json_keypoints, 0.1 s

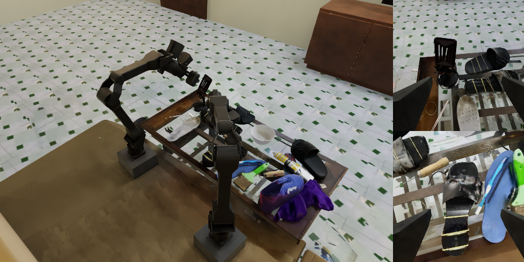R 281 -33 145, 39 -4 -92, -19 -98 -4, 86. L 358 280 276, 76 -1 -65, -2 -100 0, 86. Camera -380 -559 955, 50 54 -68, 74 -68 0
{"right": {"points": [234.2, -27.7, 255.4, 290.7, 19.2, 146.7, 270.3, -84.8, 143.0]}, "left": {"points": [266.6, 281.2, 353.7, 357.2, 227.3, 275.8, 358.9, 332.9, 276.3]}}

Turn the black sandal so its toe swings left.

{"right": {"points": [213.0, 2.3, 240.9, 269.4, 43.5, 129.9, 246.4, -59.9, 130.4]}, "left": {"points": [266.6, 281.3, 353.7, 357.2, 227.1, 275.8, 359.0, 333.1, 276.3]}}
